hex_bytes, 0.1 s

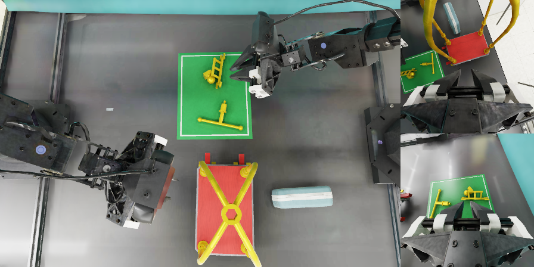R 60 621 307, -79 61 6, 12 5 99, 14. L -79 507 17, 56 81 -18, -30 -1 -96, 30. Camera 680, -4 97 23, 100 4 0

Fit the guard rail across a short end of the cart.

7FC82281F7EC8037EBC7D800800800800800800875
